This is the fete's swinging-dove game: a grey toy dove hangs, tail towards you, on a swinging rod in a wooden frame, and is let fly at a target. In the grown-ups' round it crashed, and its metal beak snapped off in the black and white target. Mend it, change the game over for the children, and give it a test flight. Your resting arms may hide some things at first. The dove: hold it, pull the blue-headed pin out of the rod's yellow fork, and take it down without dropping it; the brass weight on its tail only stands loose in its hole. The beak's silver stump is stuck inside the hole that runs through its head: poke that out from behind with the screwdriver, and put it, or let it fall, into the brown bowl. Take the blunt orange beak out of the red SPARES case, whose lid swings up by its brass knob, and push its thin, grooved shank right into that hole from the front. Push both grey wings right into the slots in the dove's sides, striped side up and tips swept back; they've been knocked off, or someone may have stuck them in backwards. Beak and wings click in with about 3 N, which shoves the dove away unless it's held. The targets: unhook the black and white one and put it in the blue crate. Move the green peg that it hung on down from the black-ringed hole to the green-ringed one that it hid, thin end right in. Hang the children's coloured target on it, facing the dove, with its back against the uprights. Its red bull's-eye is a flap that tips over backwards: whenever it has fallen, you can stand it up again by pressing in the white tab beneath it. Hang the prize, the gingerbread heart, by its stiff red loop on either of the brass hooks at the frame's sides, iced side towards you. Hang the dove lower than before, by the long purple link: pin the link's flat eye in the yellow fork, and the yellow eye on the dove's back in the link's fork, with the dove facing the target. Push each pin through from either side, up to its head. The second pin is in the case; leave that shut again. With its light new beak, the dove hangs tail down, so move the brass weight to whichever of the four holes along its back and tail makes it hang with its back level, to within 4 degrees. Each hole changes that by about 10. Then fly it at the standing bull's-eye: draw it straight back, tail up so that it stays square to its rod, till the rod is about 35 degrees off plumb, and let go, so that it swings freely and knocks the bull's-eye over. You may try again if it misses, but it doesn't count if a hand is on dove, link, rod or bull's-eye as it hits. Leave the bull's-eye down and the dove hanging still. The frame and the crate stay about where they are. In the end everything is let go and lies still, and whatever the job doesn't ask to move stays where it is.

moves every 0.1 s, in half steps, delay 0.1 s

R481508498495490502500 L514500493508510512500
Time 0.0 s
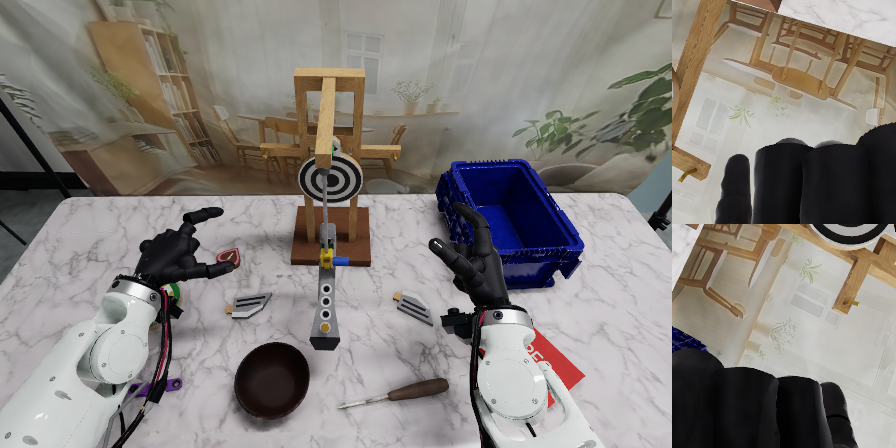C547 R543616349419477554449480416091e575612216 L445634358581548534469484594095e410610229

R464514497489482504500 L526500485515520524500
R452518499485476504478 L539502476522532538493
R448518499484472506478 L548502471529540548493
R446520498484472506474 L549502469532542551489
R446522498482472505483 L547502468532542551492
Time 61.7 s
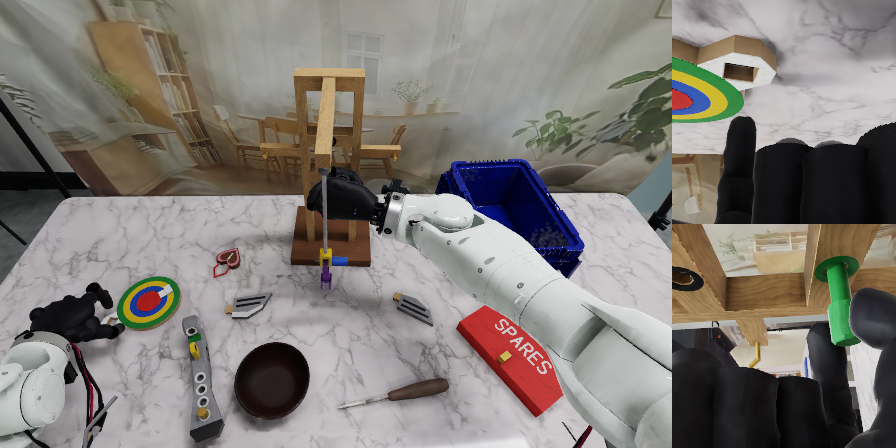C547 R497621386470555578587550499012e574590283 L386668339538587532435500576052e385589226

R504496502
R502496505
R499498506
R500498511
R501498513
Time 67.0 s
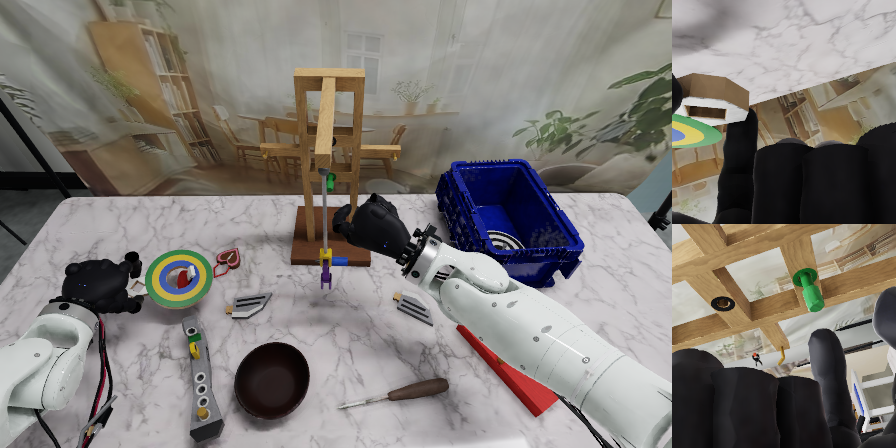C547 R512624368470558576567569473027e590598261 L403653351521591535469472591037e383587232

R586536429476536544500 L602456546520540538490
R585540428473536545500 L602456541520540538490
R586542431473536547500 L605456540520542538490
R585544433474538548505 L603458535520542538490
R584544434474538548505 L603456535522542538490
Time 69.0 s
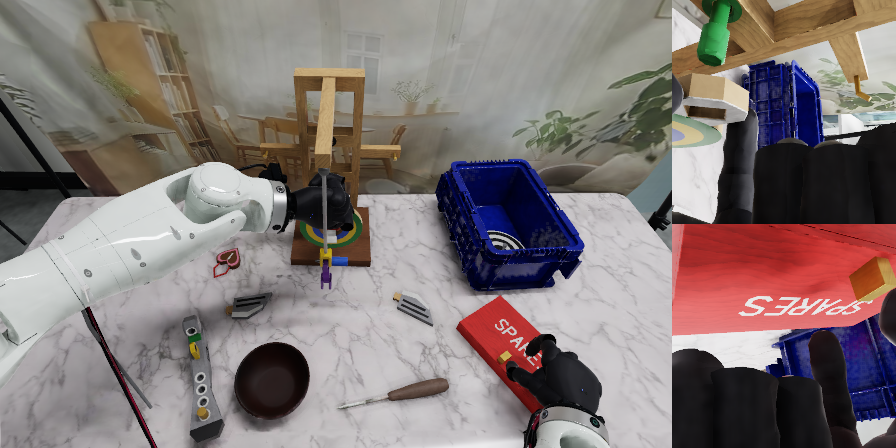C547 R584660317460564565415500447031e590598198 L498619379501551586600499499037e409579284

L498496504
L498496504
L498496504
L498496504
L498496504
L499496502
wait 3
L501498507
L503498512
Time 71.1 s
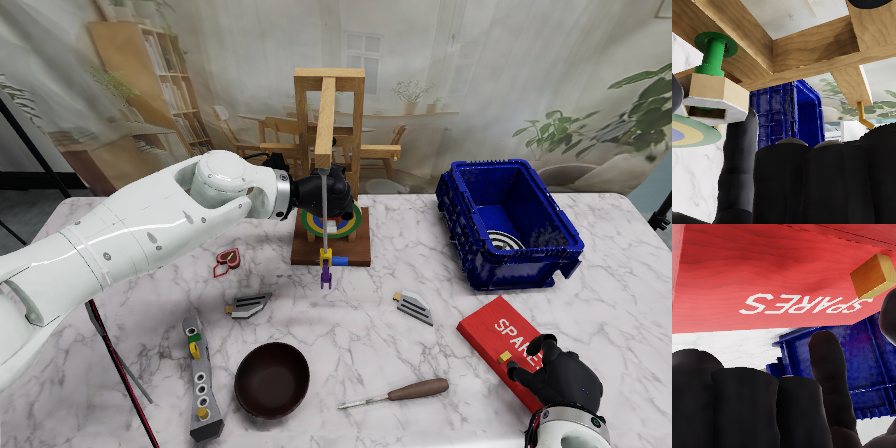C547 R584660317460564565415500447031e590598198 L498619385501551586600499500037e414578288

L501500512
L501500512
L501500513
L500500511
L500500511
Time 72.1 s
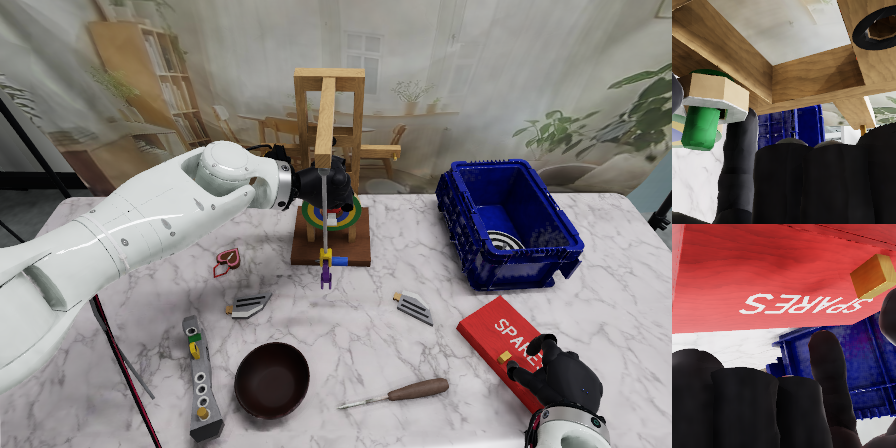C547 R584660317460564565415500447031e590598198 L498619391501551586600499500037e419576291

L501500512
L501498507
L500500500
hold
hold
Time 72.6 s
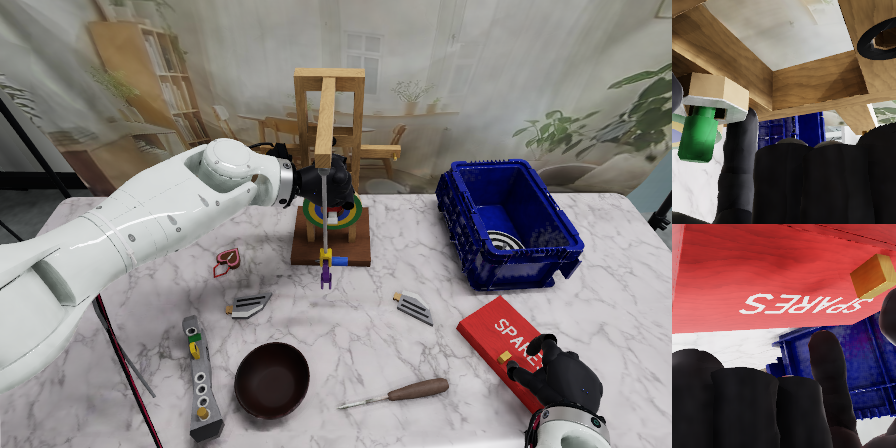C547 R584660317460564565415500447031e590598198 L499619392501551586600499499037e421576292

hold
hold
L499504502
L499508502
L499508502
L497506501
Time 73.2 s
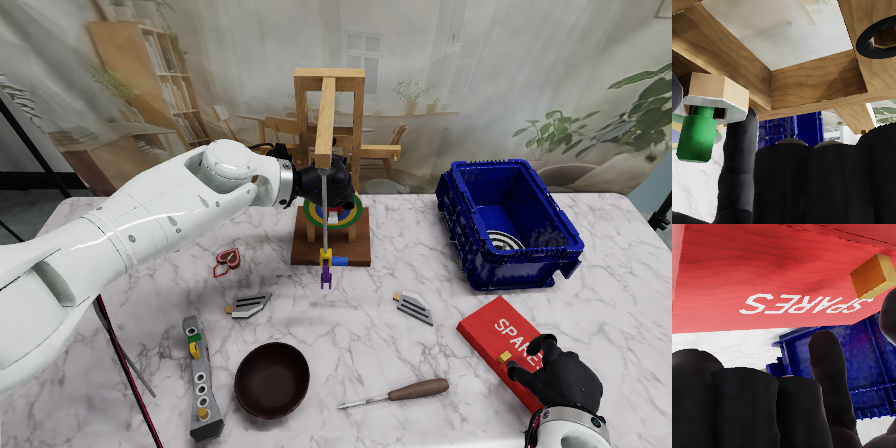C547 R584660317460564565415500447031e590598198 L499619392501551586600499499037e421576291

L497506501
L497506501
L497506501
L497506501497500501514
L497506501497500501509
L497502481499500502516
L500500461500500500512
L501526452494496499500
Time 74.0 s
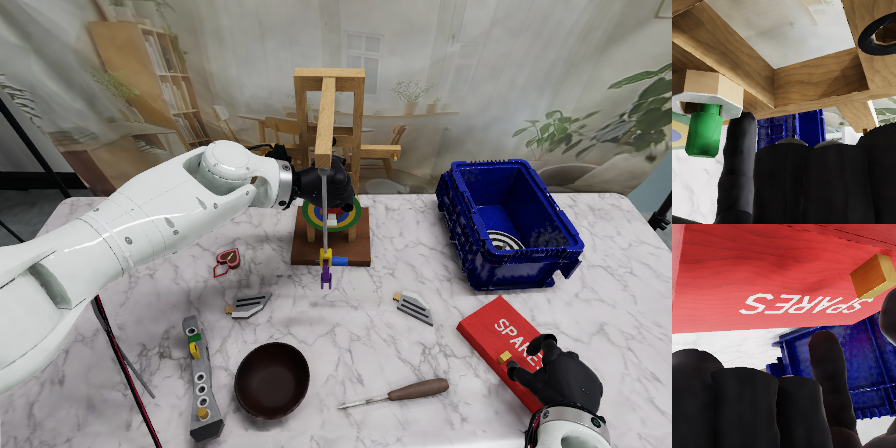C547 R584660317460564565415500447031e590598198 L498619391501551586600499500046e420577291

L502548457486488498496
L504558476483486499474
L503558493481486498477
L504562502481484498476
L503568503479482497484
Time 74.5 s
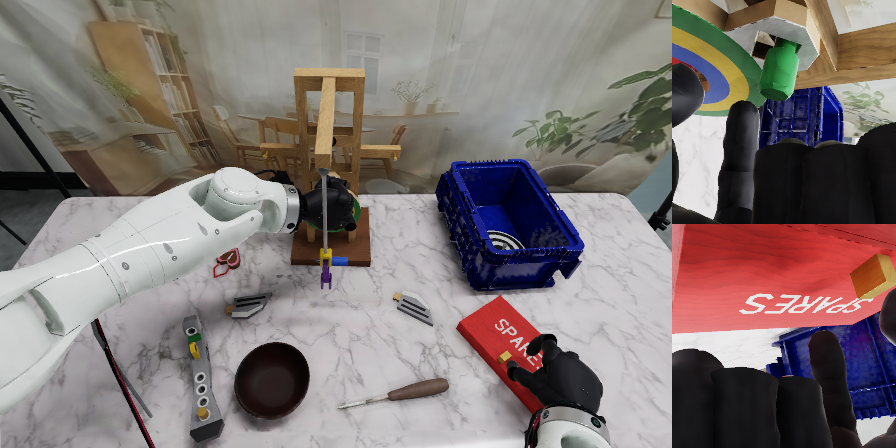C547 R584660317460564565415500447031e590598198 L498630385492561579599499511018e418582287

L504568500479482497492
L502564501481482498500
L503538499487490499500
L503514499
hold
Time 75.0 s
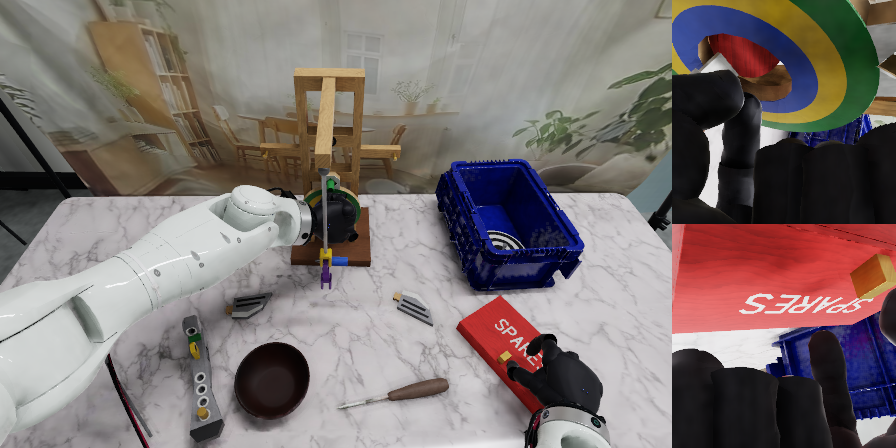C547 R584660317460564565415500447031e590598198 L498643386483571569597500524000e425585288

hold
hold
hold
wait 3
L501506498
L499512497
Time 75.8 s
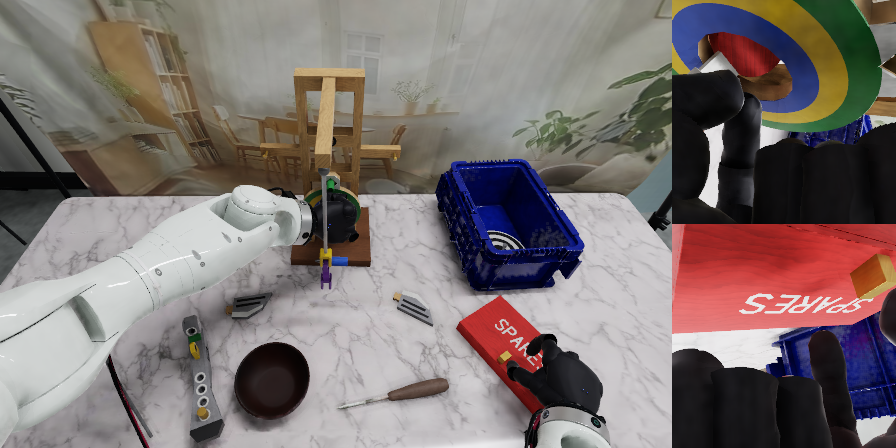C547 R584660317460564565415500447031e590598198 L498643386483571568597500524000e426585288

L499514497
L500518496
L501520494
L501520494
L498520495
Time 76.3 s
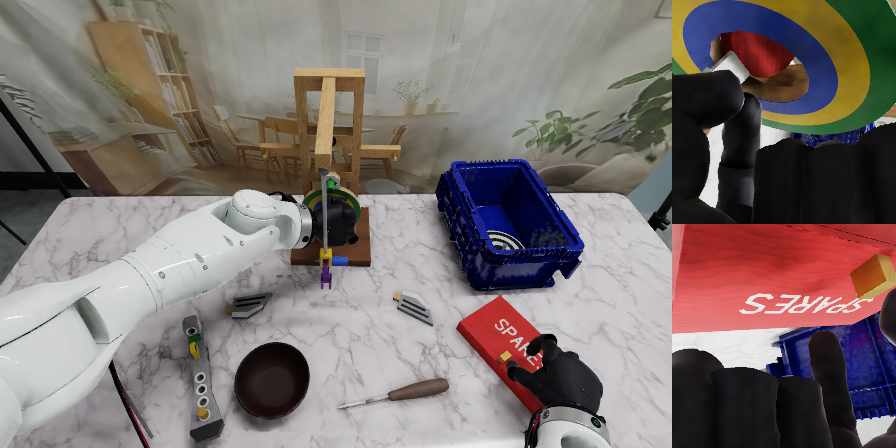C547 R584660317460564565415500447031e590598198 L498646386483571568597500524000e427586288

L498518495
L498518495
L500520496
L501520498
L501518498
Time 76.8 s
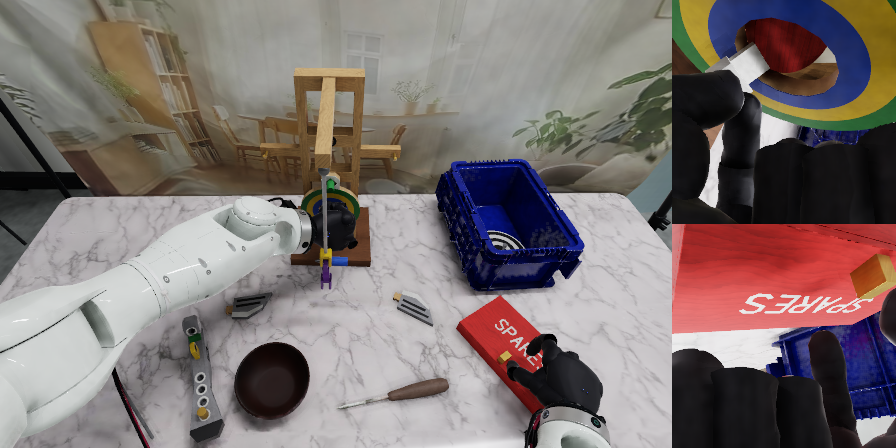C547 R584660317460564565415500447031e590598198 L498649385483571568597500524000e428587287

L500516500
L499518502
L499518502
L499514506
L500512509
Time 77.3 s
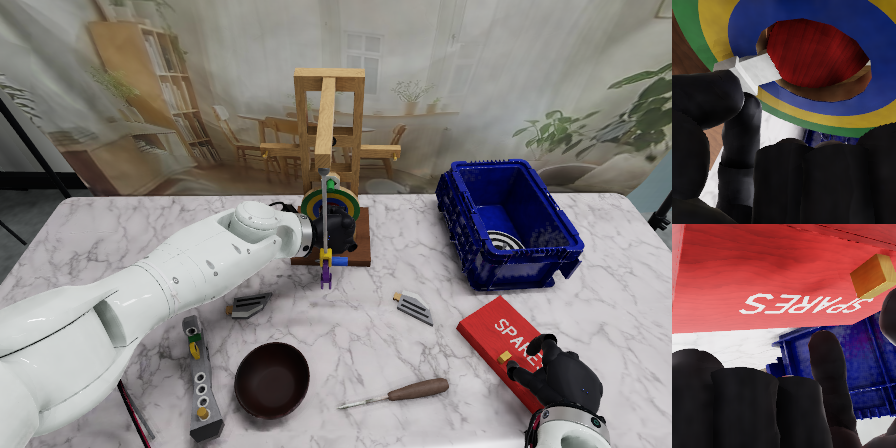C547 R584660317460564565415500447031e590598198 L498653386483572568597500524000e431587288

L499508508
L499506508
L500504511
L500502511
L500500500500500500500
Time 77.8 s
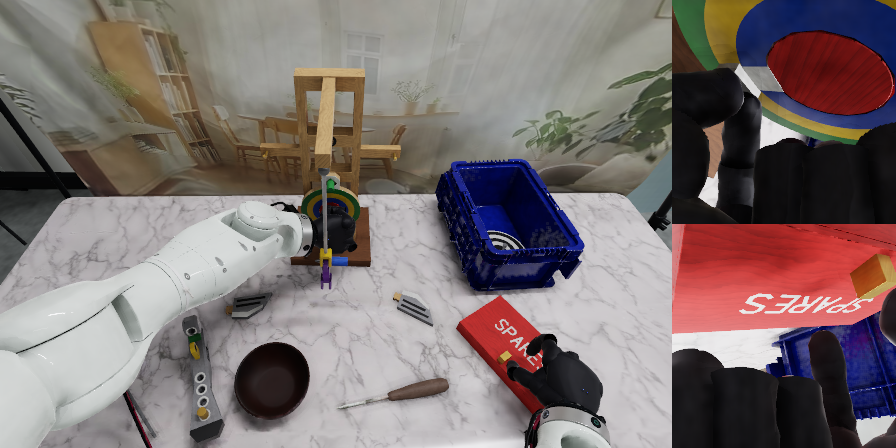C547 R584660317460564565415500447031e590598198 L498655388484572567597500523000e435587289

L500500500
hold
hold
L499492493
L498484484
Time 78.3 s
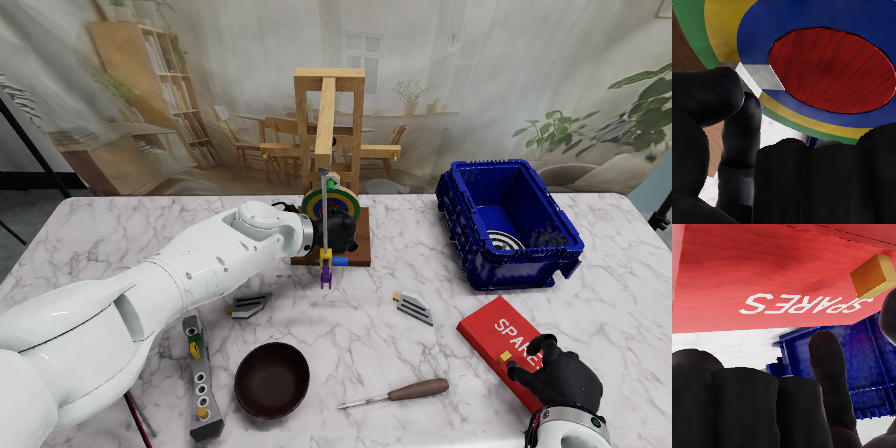C547 R584660317460564565415500447031e590598198 L498654388484572567597500524000e435587289

L500474471
L500468461
L501478474
L500494489
L500502496
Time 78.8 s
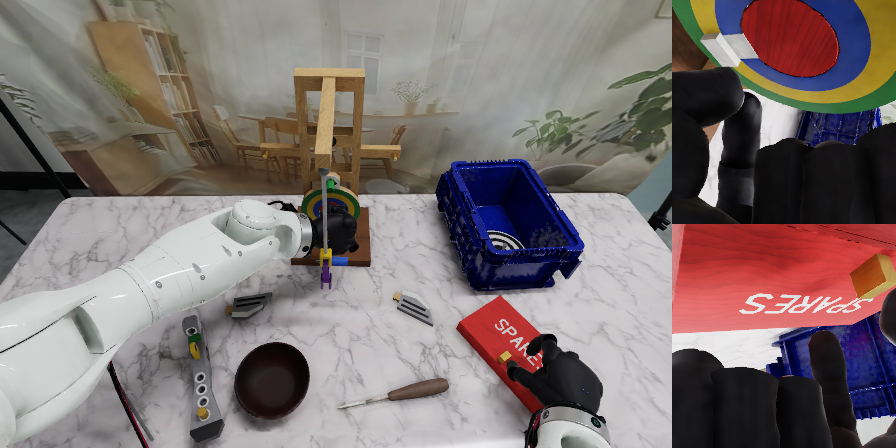C547 R584660317460564565415500447031e590598198 L498648382484572568597500524000e425587286

L499504497
L499504497
L497504497
L499504497
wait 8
L484504497499488488500
L469510497497472477500
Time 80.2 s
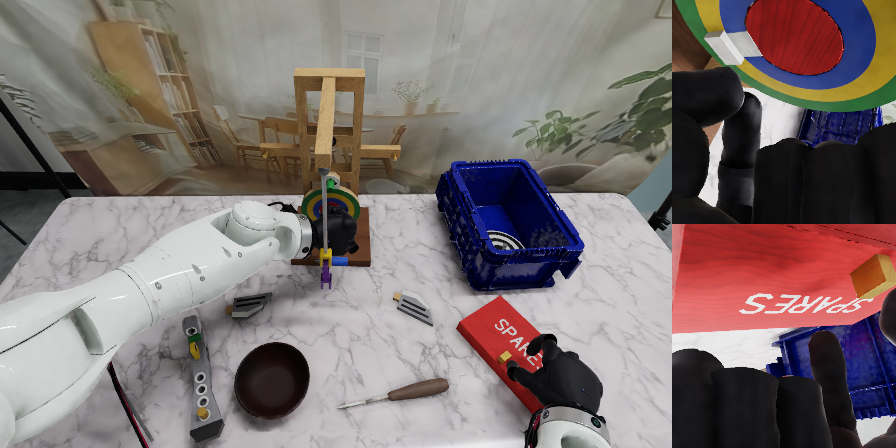C547 R584660317460564565415500447031e590598198 L498649382484572567597498525000e424589285

L446520493496454465514
L439524490494444456506
L431530487493442453511
L433528488493440453511
L433526488493440453518
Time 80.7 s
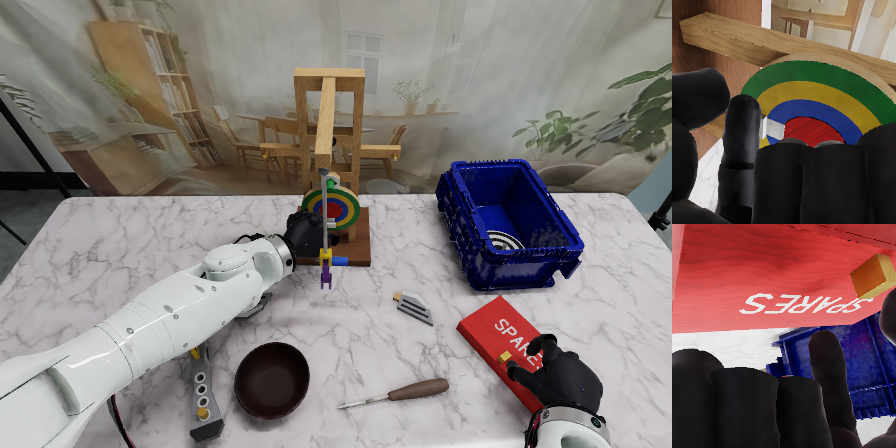C547 R584660317460564565415500447031e590598198 L484653381483581556569469565010e419599272

L435524489495440452515
L438526488495440452520
L439526488493440453515
L439524490493440453521
L436524491495440452517
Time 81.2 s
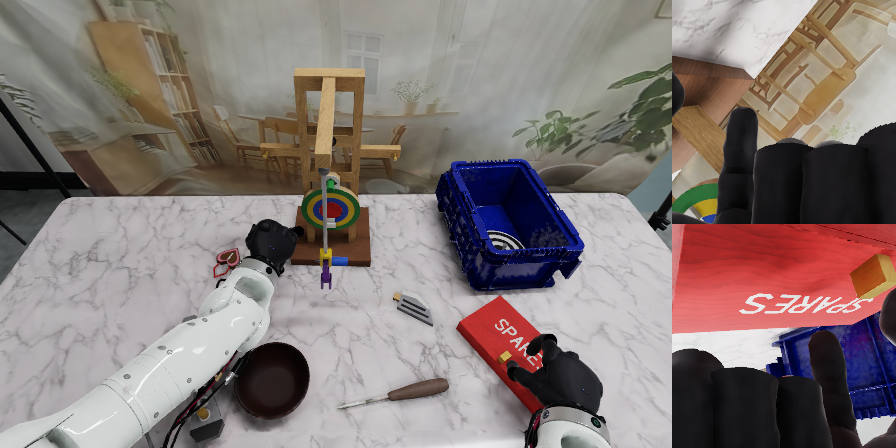C547 R584660317460564565415500447031e590598198 L466659379493589545507455589041e424609260

L436526491495438452523
L435526493493438453517
L437524494493440451512
L434522495495440452506
L433522492495438452500
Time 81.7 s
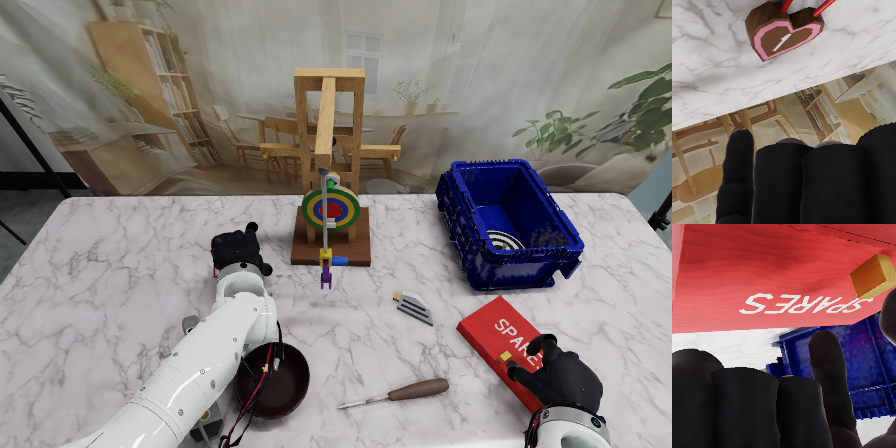C547 R584660317460564565415500447031e590598198 L449665377509591541441472576070e436613256

L434520495495438452500e562496512
L447512501497450462500e555492518
L459510499497460468500
L478506501498480484500
L494498504500494496500
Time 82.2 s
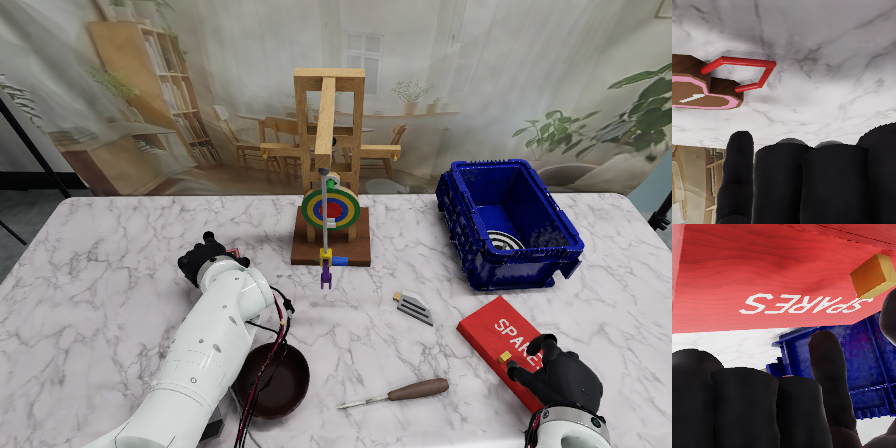C547 R584660317460564565415500447031e590598198 L435670375521587544410500543071e446612259

L503498503
L501496503
L501496503
L501496503
L501496503
L501496503
L501496503
L501496503
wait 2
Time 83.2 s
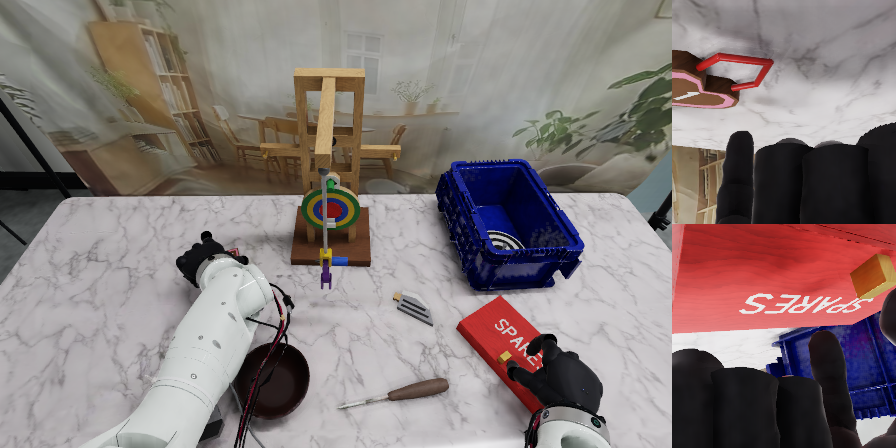C547 R584660317460564565415500447031e590598198 L435670376521587544409501542071e447611260

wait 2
L497508507502502501500
L497518512
L498528510
L499522506
L500518504498502499493
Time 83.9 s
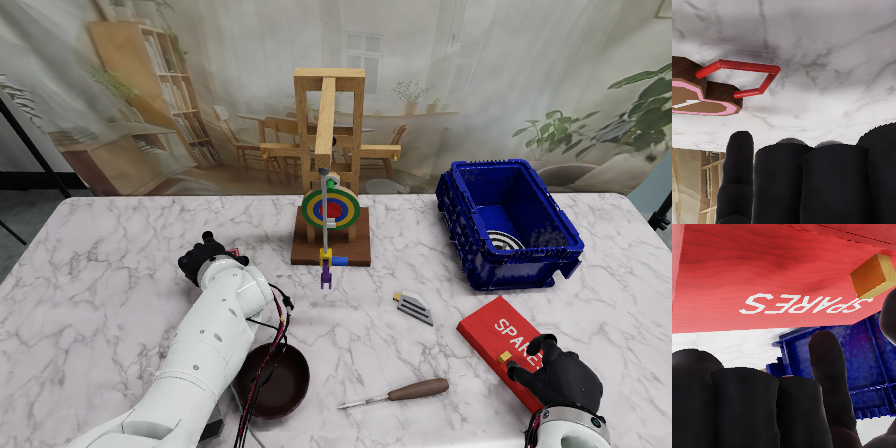C547 R584660317460564565415500447031e590598198 L435673378521587545409500542071e448610263

L499520506500502500493
L499522508
L499520506
L499514506498502499500
L499508502
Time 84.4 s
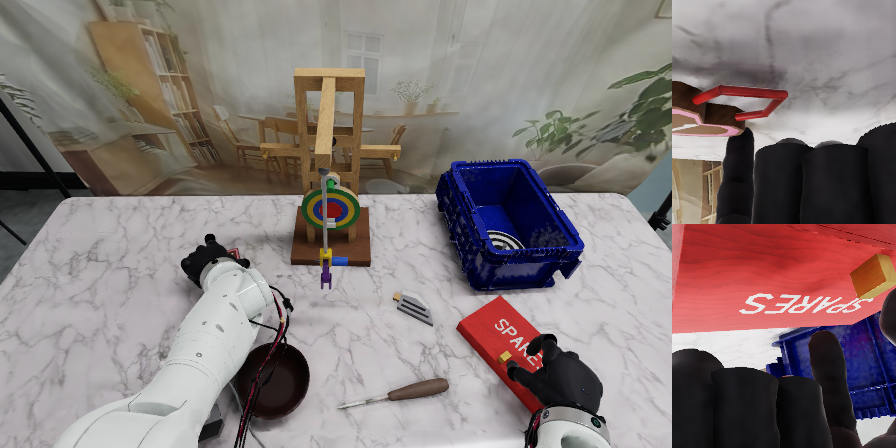C547 R584660317460564565415500447031e590598198 L434677380521587545410500543067e449607267

L498508499e509500500
L496510498e510500498
L500512496
L500500500500500500500
hold
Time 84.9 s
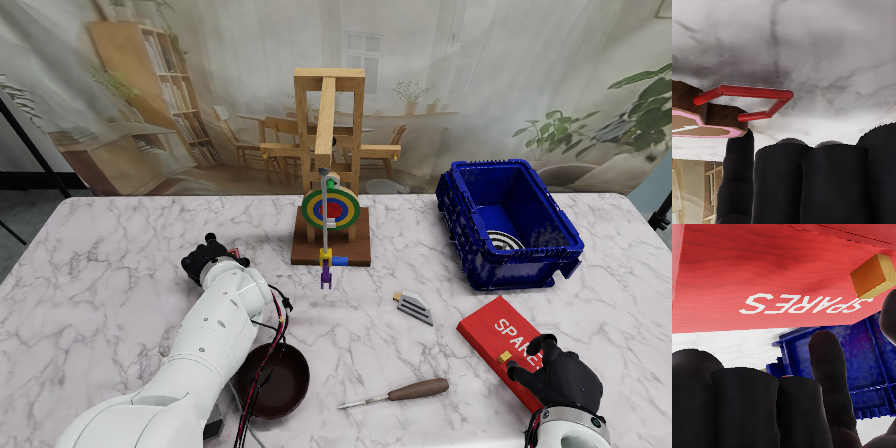C547 R584660317460564565415500447031e590598198 L434677381522587545410500544067e450606269

hold
L501504498
L501504498
hold
hold
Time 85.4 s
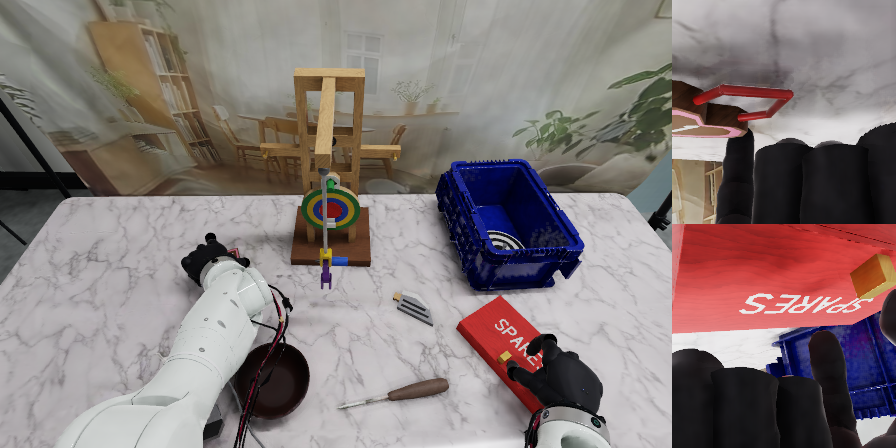C547 R584660317460564565415500447031e590598198 L434677381521587545410499544067e450606269

hold
L500500496501498498487
L501498492501498498487
L498502490499498497460
L500502496500500500460
L499502497500500500460
L499504497500500500460
